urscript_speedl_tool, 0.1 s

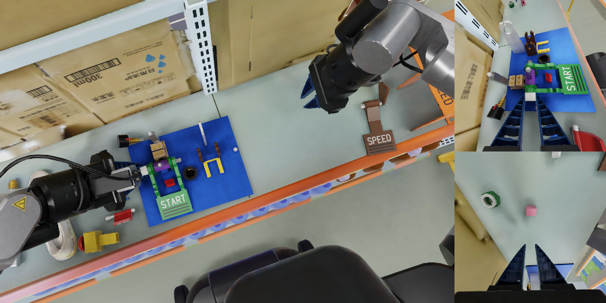R 180 792 269, -26 96 -6, 24 1 -97, 19. L -192 800 106, 62 70 35, 30 20 -93, 20. Camera 846, 0 98 19, 100 0 0

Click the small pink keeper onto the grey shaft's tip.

speedl(in_tool([0.187, 0.008, -0.023, -0.01, 0.08, 0.05]), a=5) # right
rq_move(207) # right
speedl(in_tool([0.000, 0.000, 0.000, 0.00, 0.00, 0.00]), a=5) # left
rq_move(255) # left
